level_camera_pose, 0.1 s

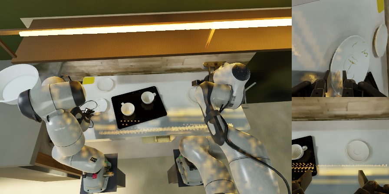R 325 748 544, -4 88 48, 100 2 6, 88. L -427 1117 535, 28 70 66, 27 -72 64, 26. Camera 1152, 0 85 52, 100 0 0
R581687386496588548600502506088 L393779384528570566527428564026

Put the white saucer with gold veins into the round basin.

L394783387528570565528429565024
